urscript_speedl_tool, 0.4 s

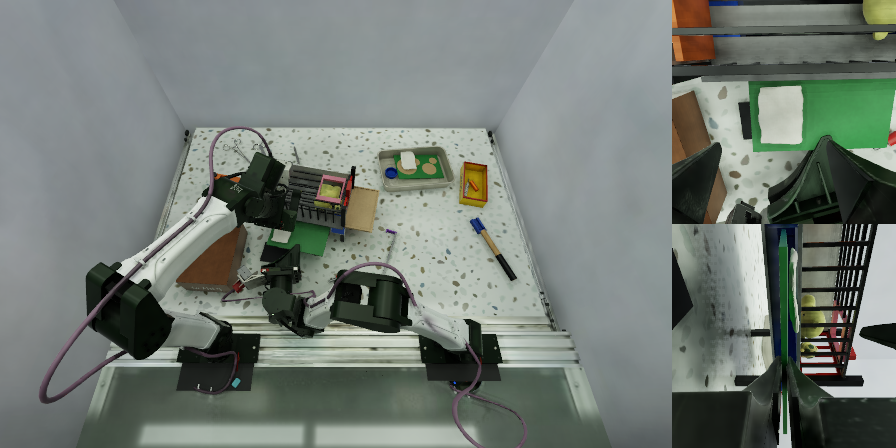R -110 780 360, -6 2 100, 2 -100 2, 4. L -156 705 403, 11 87 48, 97 0 -22, 84. Camera 860, 0 87 49, 100 0 0

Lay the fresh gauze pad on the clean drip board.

speedl(in_tool([-0.014, -0.011, 0.046, 0.01, 0.03, -0.02]), a=5) # right
rq_move(255) # right
speedl(in_tool([0.042, -0.092, -0.049, -0.20, 0.21, 0.32]), a=5) # left
rq_move(5) # left
